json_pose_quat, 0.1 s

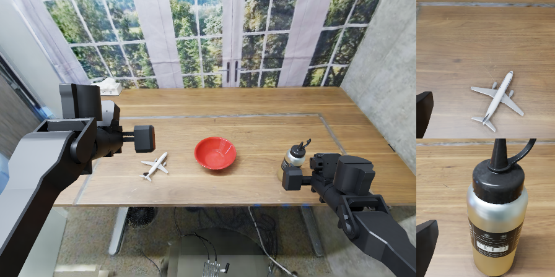R 334 -253 166, 89 -1 -45, -1 -100 2, 86. L 354 260 282, 75 3 -66, 3 -100 -1, 86. Camera -4 43 650, 69 0 -73, -2 -100 -1
{"right": {"position": [0.334, -0.253, 0.166], "rotation": [0.009, 0.851, 0.000, 0.526], "gripper": 0.086}, "left": {"position": [0.354, 0.260, 0.282], "rotation": [0.012, -0.911, -0.013, -0.411], "gripper": 0.086}}

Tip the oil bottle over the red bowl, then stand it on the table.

{"right": {"position": [0.328, -0.252, 0.124], "rotation": [0.006, 0.829, -0.002, 0.559]}, "left": {"rotation": [0.012, -0.911, -0.014, -0.411]}}
